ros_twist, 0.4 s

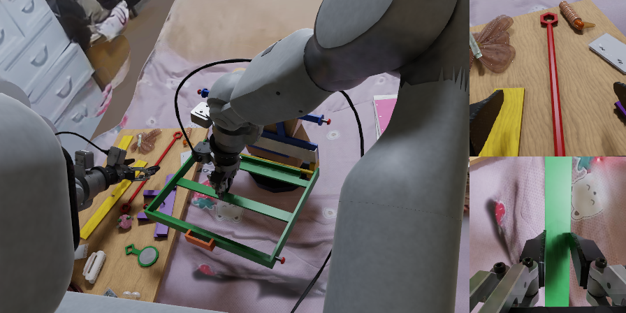R 456 77 176, -2 27 -96, 95 -29 -10, 24. L 614 381 87, 76 -22 -61, -27 -96 1, 95. Camera 1 -193 860, 61 29 -74, 19 -96 -22

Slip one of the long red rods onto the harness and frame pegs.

right_twist: {linear: {x: 0.042, y: 0.019, z: 0.015}, angular: {x: -0.02, y: 0.00, z: -0.12}}
right_gripper: {position: 0.000}
left_twist: {linear: {x: 0.000, y: 0.000, z: 0.000}, angular: {x: 0.00, y: 0.00, z: 0.00}}
left_gripper: {position: 0.095}
